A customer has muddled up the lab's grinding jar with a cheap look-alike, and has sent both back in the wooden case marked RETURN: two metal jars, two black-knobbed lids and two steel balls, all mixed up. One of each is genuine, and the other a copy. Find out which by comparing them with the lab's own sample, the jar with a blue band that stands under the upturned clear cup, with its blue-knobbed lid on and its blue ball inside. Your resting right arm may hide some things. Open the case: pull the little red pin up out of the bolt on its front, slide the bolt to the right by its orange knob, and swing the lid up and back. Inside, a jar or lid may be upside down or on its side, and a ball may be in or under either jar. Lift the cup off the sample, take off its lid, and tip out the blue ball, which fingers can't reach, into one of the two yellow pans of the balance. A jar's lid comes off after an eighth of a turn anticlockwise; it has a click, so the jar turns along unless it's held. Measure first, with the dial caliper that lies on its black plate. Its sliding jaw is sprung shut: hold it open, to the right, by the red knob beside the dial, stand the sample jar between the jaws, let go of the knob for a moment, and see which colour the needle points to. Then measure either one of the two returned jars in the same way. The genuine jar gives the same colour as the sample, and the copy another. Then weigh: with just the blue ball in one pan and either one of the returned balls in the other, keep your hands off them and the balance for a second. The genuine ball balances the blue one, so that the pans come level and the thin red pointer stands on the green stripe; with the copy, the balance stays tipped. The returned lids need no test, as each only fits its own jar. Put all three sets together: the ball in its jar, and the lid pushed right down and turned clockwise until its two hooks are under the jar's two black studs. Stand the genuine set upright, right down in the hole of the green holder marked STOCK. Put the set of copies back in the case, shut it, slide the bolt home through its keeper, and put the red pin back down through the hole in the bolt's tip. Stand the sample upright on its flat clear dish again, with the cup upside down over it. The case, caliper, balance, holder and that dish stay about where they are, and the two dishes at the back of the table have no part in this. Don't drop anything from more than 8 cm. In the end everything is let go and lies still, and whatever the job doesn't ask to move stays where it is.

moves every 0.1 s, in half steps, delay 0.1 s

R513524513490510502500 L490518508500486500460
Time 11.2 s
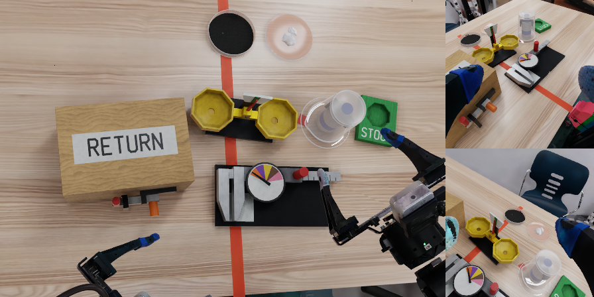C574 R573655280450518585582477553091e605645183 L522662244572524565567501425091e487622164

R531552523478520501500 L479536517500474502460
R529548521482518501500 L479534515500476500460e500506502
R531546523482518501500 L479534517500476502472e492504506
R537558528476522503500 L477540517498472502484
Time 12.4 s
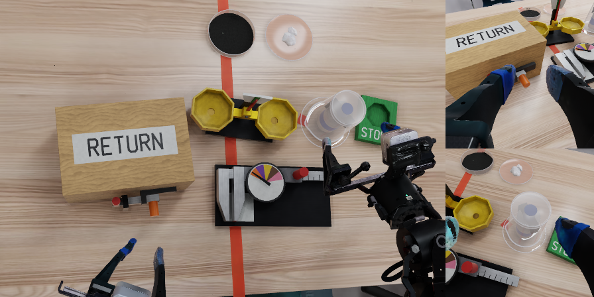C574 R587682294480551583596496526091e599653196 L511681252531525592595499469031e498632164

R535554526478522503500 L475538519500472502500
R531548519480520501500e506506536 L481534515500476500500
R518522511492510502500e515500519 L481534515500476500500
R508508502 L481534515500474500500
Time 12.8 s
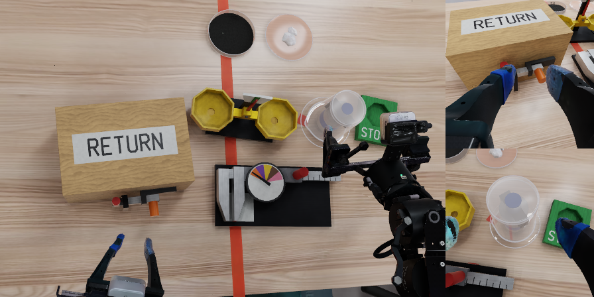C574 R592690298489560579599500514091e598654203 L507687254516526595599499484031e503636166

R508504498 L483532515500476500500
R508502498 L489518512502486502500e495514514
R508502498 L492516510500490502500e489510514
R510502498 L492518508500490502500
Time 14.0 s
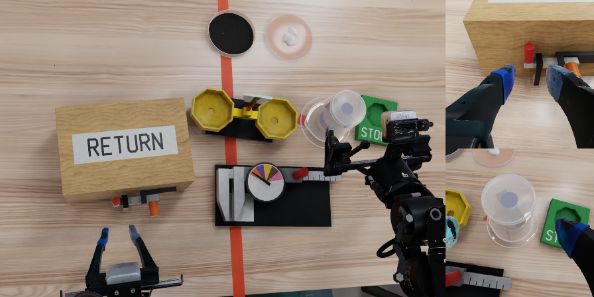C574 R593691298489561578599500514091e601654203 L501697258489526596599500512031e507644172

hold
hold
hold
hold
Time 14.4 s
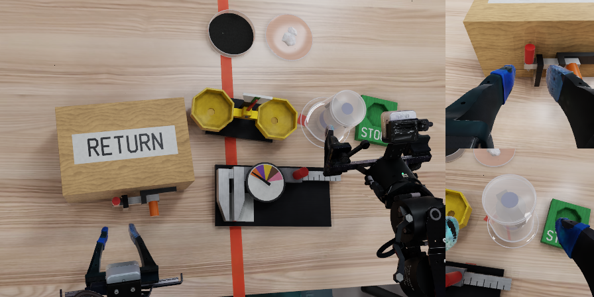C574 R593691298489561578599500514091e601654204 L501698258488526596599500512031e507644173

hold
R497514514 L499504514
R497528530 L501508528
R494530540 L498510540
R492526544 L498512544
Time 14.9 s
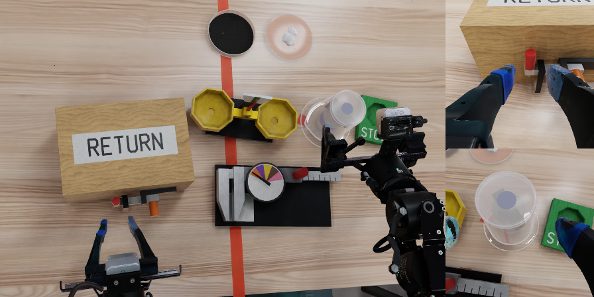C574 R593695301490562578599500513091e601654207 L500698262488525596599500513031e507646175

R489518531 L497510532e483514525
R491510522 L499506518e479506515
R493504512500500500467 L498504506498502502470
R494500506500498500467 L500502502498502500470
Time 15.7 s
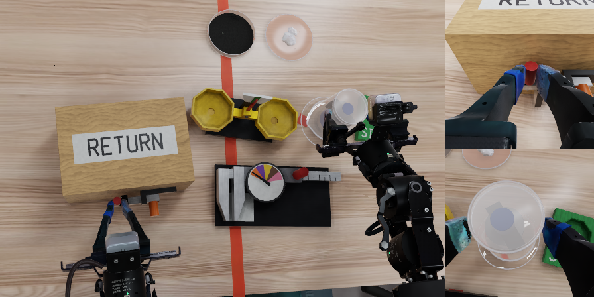C574 R593699307490562578599499513064e600654213 L500700268488525596599500513011e505648180

R494488502500500502504 L500492500
R496478500 L500486498
R498452502 L500462500
R500432502 L500446502
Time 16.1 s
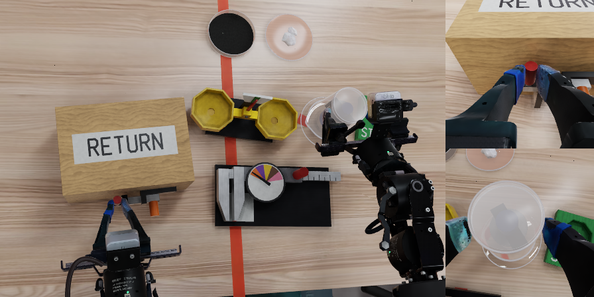C574 R591696306489563577599500514064e600654213 L500698268487527595599500513011e505647179

R502420504e518496495 L493460482486502499490
R504418504e520496499 L482480461470500497490
R506420502 L476490453464500496490
R502420502 L478488459464500496490
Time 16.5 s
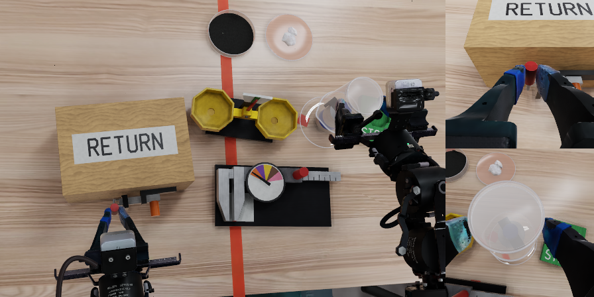C574 R591683306489563577599501513064e602654212 L499693263489541591599499512011e501642172

R534446504 L475494471468500497490
R566468507 L475500481472500497490
R580486504 L477504487476500499490
R578496504 L478506491478502499490
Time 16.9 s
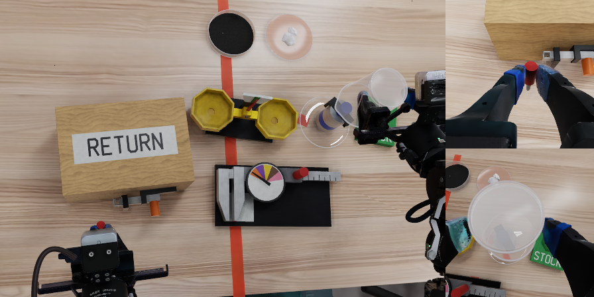C574 R597673307488561578599501514064e606653213 L495694257491562578599499513011e496637169

R578500502 L476510493476500497490
R584498504 L474510497476500499490
R558496503 L482502505488502499490
R558496505 L480504507488502499490
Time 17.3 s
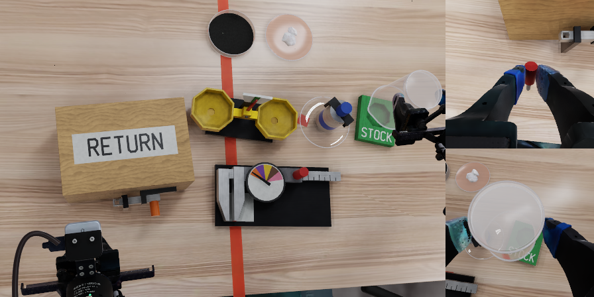C574 R612674307489562577599501514064e612651213 L490697255492575566599499513011e491637171

R566496505 L476512501480500497490
R584496504 L470514503478500499490
R558494503 L480510503486502499490
R554506505 L480510505484502499490
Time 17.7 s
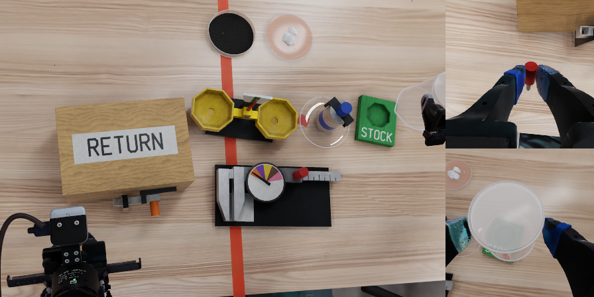C574 R623674307489563577599501514064e617648214 L486700255493583555599499513011e487638176

R562514505 L474518501476500497490
R576520502 L468516505476500499490
R560536503 L468518503474500499490
R542556504 L468520503474502497490
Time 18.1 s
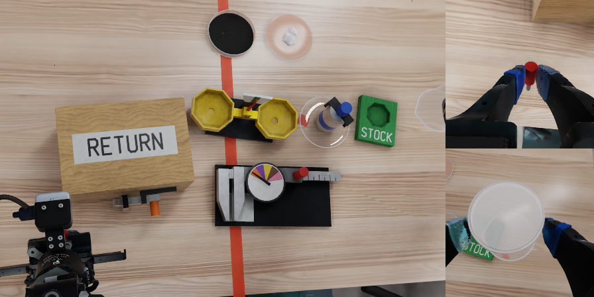C574 R633677308488562577599501514064e621646216 L482703254495590543599499513011e484639181

R528560499e515486515 L472518503476502497490
R520560499e515484519 L470520501474500497490
R522558499 L472520503476500497490
R520558499 L472518503478500499490
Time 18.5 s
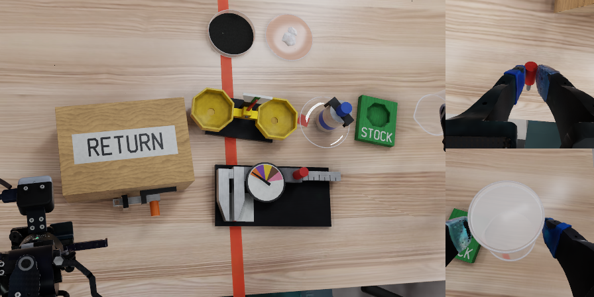C574 R640689308489561578599501514064e623643220 L476708254498597523599499514011e479641191

R512534501 L484510501486502499490
R506520502 L482512501484502497490
R498518504 L476516497478502497490
R498520502 L472514501480500499490
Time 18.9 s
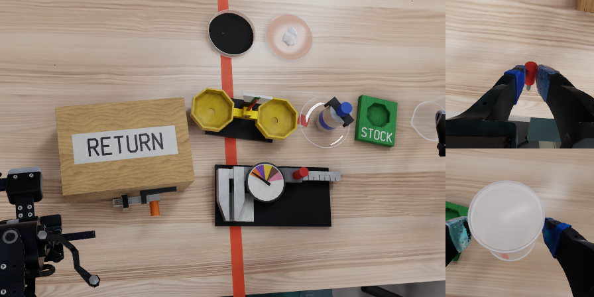C574 R642697308490562578599500513064e623642224 L472711254499600509599499513011e478642198

R498516502 L480510501484500499490
R500508502 L492512502492500500490
R498504504e508492506 L496514502
R498504502e508492504 L500516500
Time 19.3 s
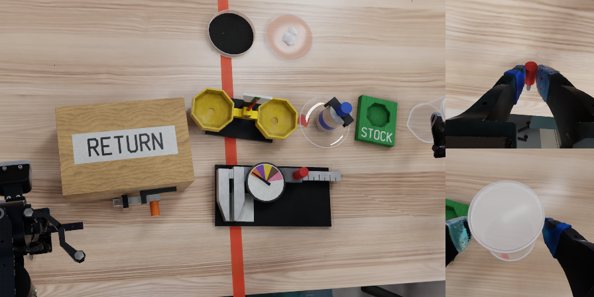C574 R642700308489562578599501513064e622642227 L469713254500600500599500514011e477643204

R504504500 L502516500
R508504496498500496526 L502514500
R508502496498500498526 L500512500
R508500498500500498516 L502506502500502500516
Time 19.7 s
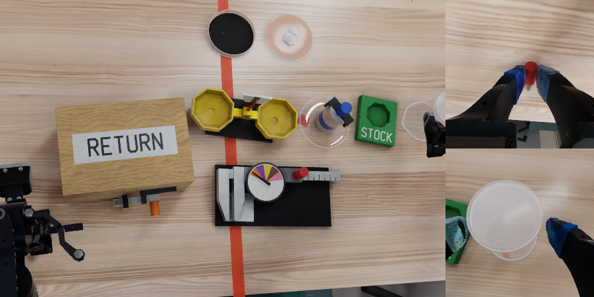C574 R640700309488561578599501514080e623641227 L469716254500600500599500514011e478643205

R506498500 L502502502500502500516
R506498500 L500502502500502500512
R504498500
hold
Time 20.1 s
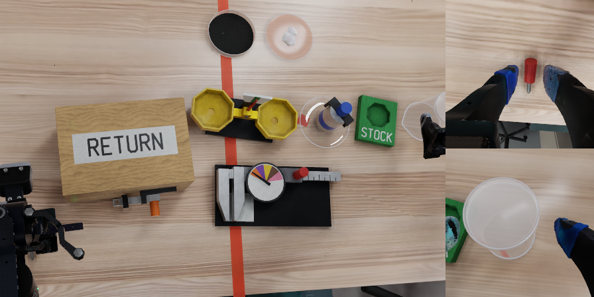C574 R641701308489562578599500514089e623641227 L468717254500600500599500514025e478644205

hold
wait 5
R501492488 L500474500
R503482476 L500450500
R506478464 L524450505516498503500
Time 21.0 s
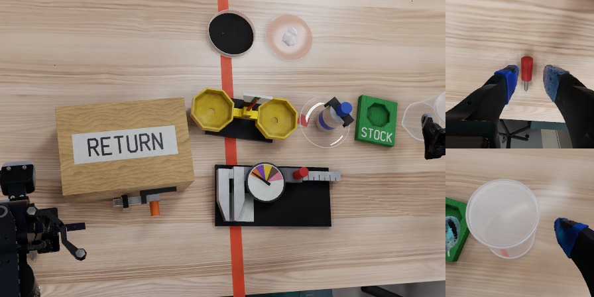C574 R641700308488561578599500515089e623641226 L469716254500600499599500512025e478644205

R506474460 L554468503528498503500
R504478464 L564482497524502501500
R484496457502496500482 L560484497522502501500
R462512446506492502482e511492440 L556478505526500503500
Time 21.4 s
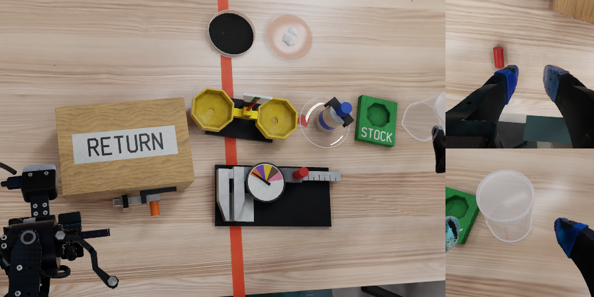C574 R642694301488561579599500515085e627641214 L479708255499599515599499513025e479642195

R453520436508490504490e509490438 L564480501526500503500
R442526449506488502480 L564480501526500503500
R431526469506488502480 L566482499526500501500
R423524478510488504490 L566484497526500501500
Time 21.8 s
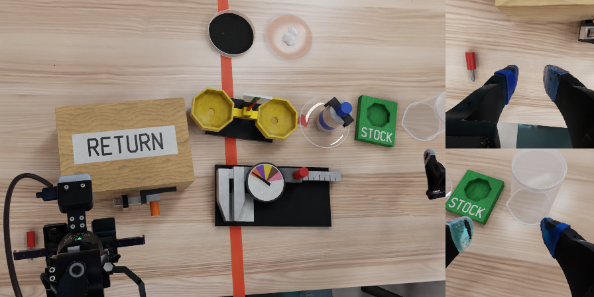C574 R634697292483556581598500521058e628640205 L490704257495594534599500513025e483643187

R451516486506494504500 L540492496514500501500
R453520488504496504500 L540494496514500501505
R438520495508494502500 L548490500522498503505
R422524492508490506500 L568492495524500499500
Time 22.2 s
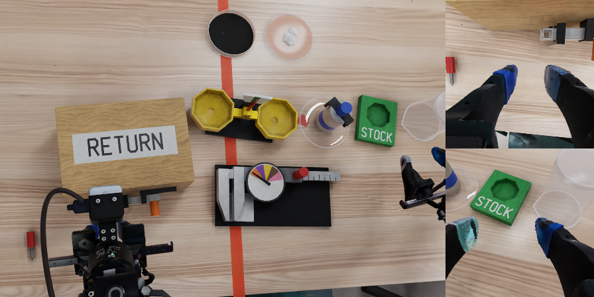C574 R623700290478550583596499526053e625643203 L499702258493587548599501513028e489643182

R448516494504494506500 L540496494514498501500
R454514502506496504500 L540498494512498501500
R442518507508494502500 L550494500522498503500
R430522505508490504500 L562498495522500501500e559502473
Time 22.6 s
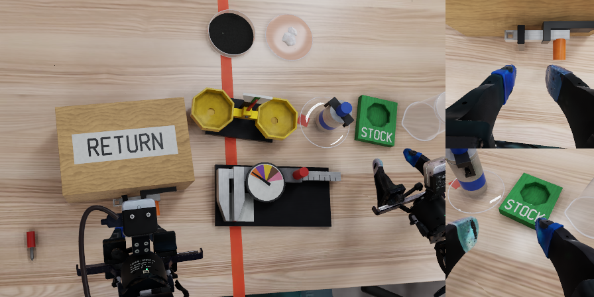C574 R611703289472546584595500532053e621646203 L509700259492579561599500513029e495644178

R452516502506494504500 L537502490510498500500e549500478
R471512515504498502500 L514504491
R475510525504498502500 L502502494
R473506527504496502500 L502504494
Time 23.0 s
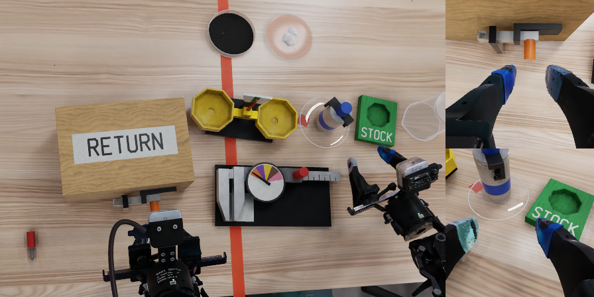C574 R603706290467542584593500536053e617648205 L516699258491574567599499514029e502645175

R477506519504496502500 L502504494
R481506515 L502504492
R481508511502498504500 L502504494
R483504511 L502504494
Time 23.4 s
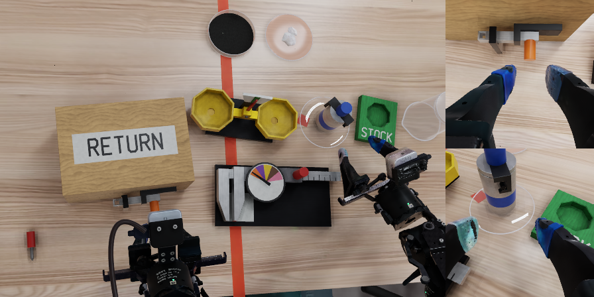C574 R599707295465539585592499539053e614650211 L515699259491574567599499514029e503645175

R486506509 L502504494
R484504509502498502500 L502502494
R484504509 L502502494
R488504505 L502502496
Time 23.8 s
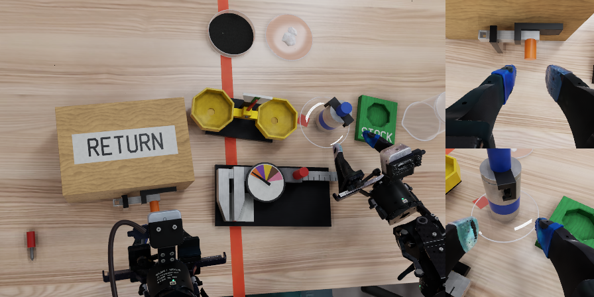C574 R597707297464538585592499540053e613650213 L515699258491574567599499515029e503645175

R492502502
R494502500
R494502500
R494502500
R496502500
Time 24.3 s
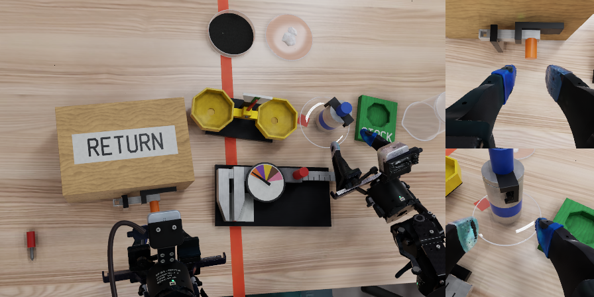C574 R596707298463537585592499540053e612651214 L515699258491574567599499515029e503645175

hold
hold
hold
R485494525 L504514504
R470488549 L506528510
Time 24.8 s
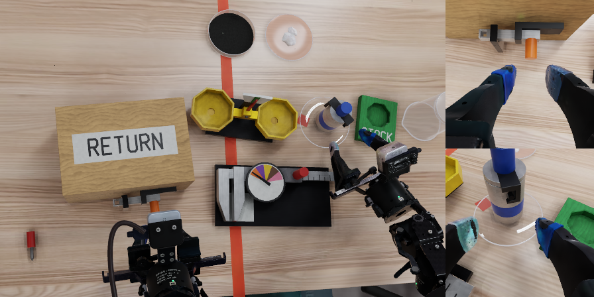C574 R596708298463537585592500540053e612651214 L515699258491574567599499515029e503645175

R470504551 L501536522
R484526539 L494532536
R497532520 L482518539504496500500
R499520512 L480504537506492498500
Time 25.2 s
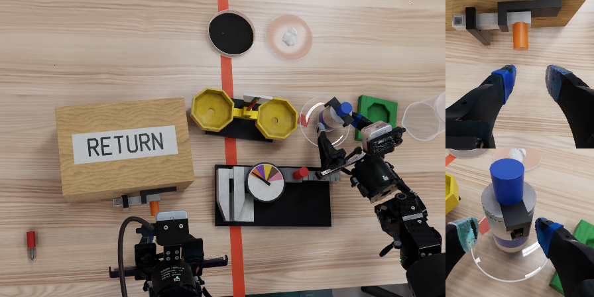C574 R590710306463537585592500540053e606651225 L518708259493576565600501509029e504647178

R502508506498500500460 L481496527506490498480
R500504502498498500460 L481490525506490498480
R500502500500500500461 L481488523504490496489
R502502500500500500461 L481488523504490496500
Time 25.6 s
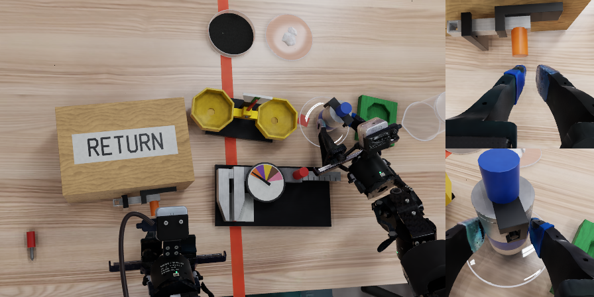C574 R590711308463537585591500540039e604650229 L518709260493576565600501509011e505648179

R500502498500500500461 L481488523506490498500
L481488523506490498500
L483492515504492498500
R508496502 L503494514502494500500
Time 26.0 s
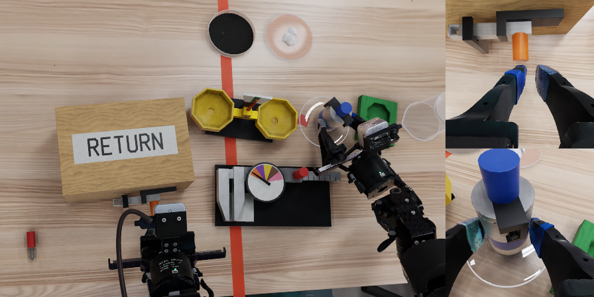C574 R590711308463537585591500540040e604650229 L518709261494576565599499511010e505649180

R516490505 L519494515
R512466503 L535492516
R512444501 L541492514
R491432482506494502490 L528494511
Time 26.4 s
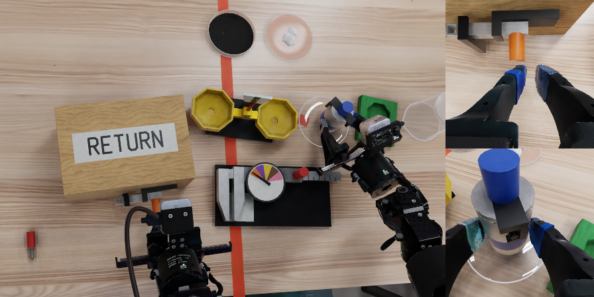C574 R591710307462540583591500541040e606650227 L519709262490576564599501514010e507650181

R474438463506490502490 L512496507
R474452461504490500490
R474466455504490500490 L502502498
R472468451506490500490 L504502498
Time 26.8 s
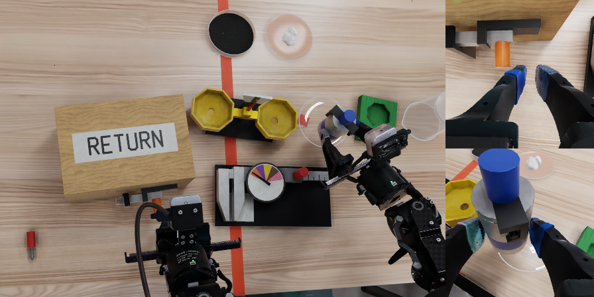C574 R586700300457540581588501547040e612651212 L523708264491575566599500513010e508650182

R474476453504492502490 L504502498
R470482449502492502490 L502502498
R469480444502490500490
R470480451502490500490
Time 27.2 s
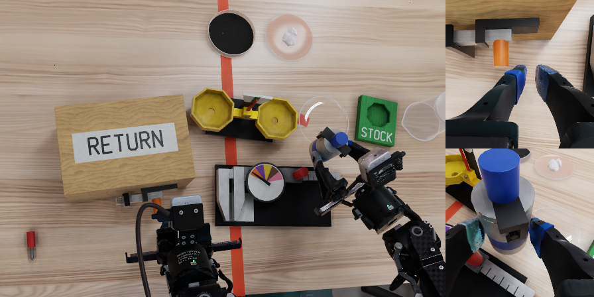C574 R581697291452539579586501552040e614649204 L523708264491575566599500513010e508650182

R470484449502490500490
R468486448502490500490
R468486452502490502490
R481488471504494502490
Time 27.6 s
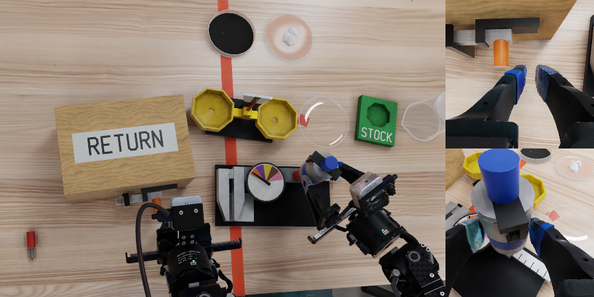C574 R575694281447539576582500557040e616647196 L523708264491575566599500513010e508650182

R487494479504496500490
R487498479504494500490
R487498479504494502490
R487500481
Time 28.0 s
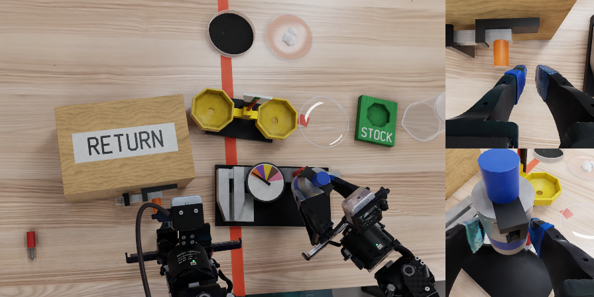C574 R571694274444538573579500561040e617646193 L523708264491575566599500513010e508650182

R491500486
R492500490502498502490
R492498490
R492500490502498502490
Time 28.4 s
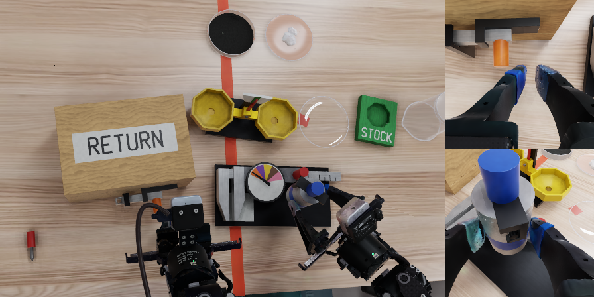C574 R570696271442539572578500563040e617645192 L523708264491575566599500513010e508650182

R491500488502496502490
R494498494
R498496498
R500494502
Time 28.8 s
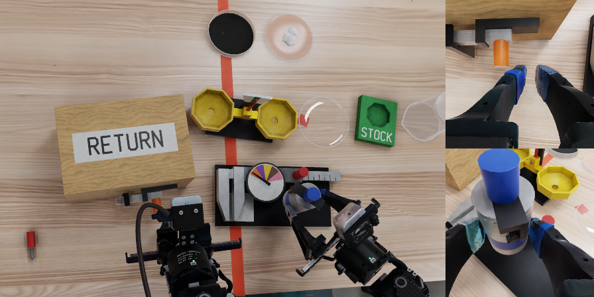C574 R568696269441539571577500564040e617645192 L523708264491575566599500513010e508650182

R500494502
R500494502e492502494
R500494502e492502494
R498496502
R500496502
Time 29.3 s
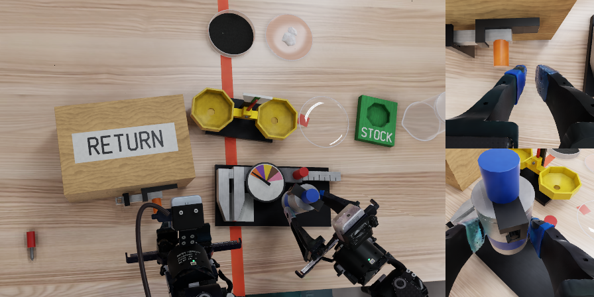C574 R568696269440538570576500565040e616645191 L523708264491575566599500513010e508650182

hold
hold
L498490500
L494480502
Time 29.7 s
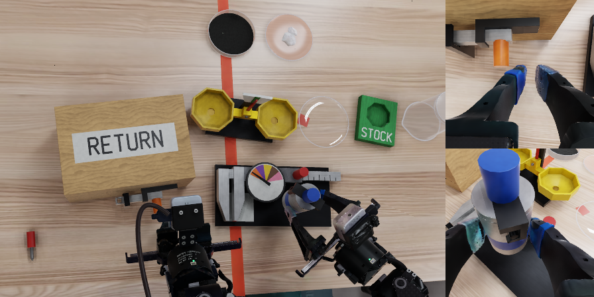C574 R568696269440538571576500564040e616645191 L523708264491575566599500513010e508650182

L494458508
L493446512
L495430524
L497422532
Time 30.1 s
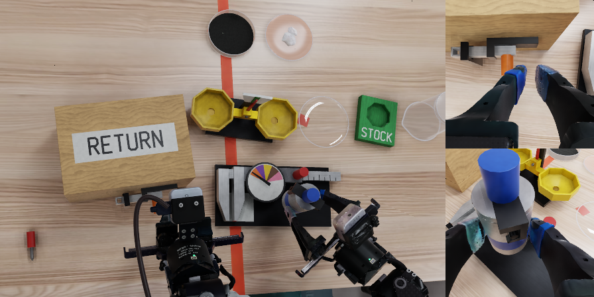C574 R568696269440538571576500565040e616645191 L522700265492576565599500513010e507650183

L494416552
L491416562502502498500
L489422572
L486426579502500502500e508522592
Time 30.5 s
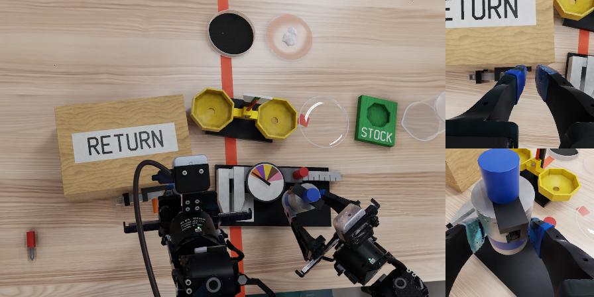C574 R568696269440538571576500565040e616645191 L522688272493577563599499512010e505653189

L488444578498500500500e510514595
L491456574496498498500
L491472558
L495478560494500498500
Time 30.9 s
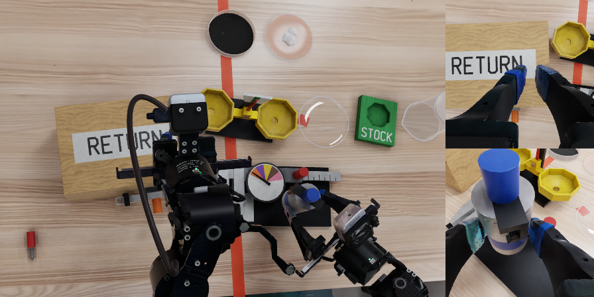C574 R568696269440538571576500565040e616645191 L518675289492578562599501513010e506656210

L495486564490502498500
L493484562492500500500e486480575
L493494560490500498500e485474573
L489500566486500499500
